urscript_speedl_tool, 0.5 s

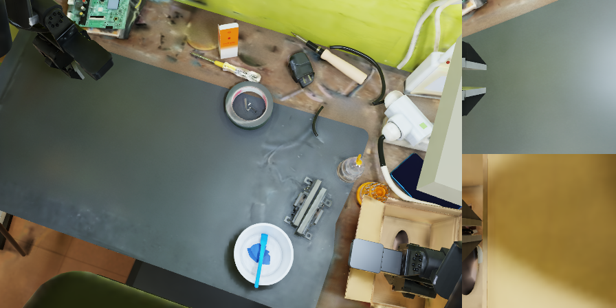R 309 823 1, -1 100 0, 23 0 97, 10. L -303 769 397, 0 100 -1, -63 0 -78, 20. Camera 873, 0 96 27, 100 0 0

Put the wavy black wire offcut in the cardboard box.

speedl(in_tool([0.002, 0.000, -0.175, -0.01, 0.00, 0.01]), a=5) # right
rq_move(109) # right
speedl(in_tool([0.000, 0.000, 0.000, 0.00, 0.00, 0.00]), a=5) # left
rq_move(204) # left
